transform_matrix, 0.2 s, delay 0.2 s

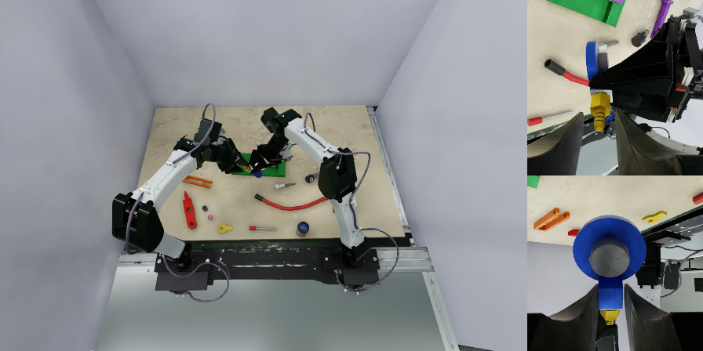R 310 49 161, -28 50 -82, -87 -50 -1, 22. L 299 81 195, 33 -56 -76, 27 -72 64, 31. Camera -163 8 966, 48 0 -88, -1 -100 -1
right matrix: 0.417 -0.866 -0.278 0.310 -0.707 -0.501 0.499 0.049 -0.571 -0.011 -0.821 0.161; gripper: 0.022
left matrix: 0.904 0.267 0.334 0.299 0.417 -0.718 -0.558 0.081 0.091 0.643 -0.760 0.195; gripper: 0.031

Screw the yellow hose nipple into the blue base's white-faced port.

right matrix: 0.414 -0.865 -0.283 0.311 -0.709 -0.502 0.496 0.048 -0.571 -0.005 -0.821 0.159; gripper: 0.009
left matrix: 0.902 0.286 0.324 0.302 0.426 -0.718 -0.551 0.077 0.075 0.635 -0.769 0.189; gripper: 0.032
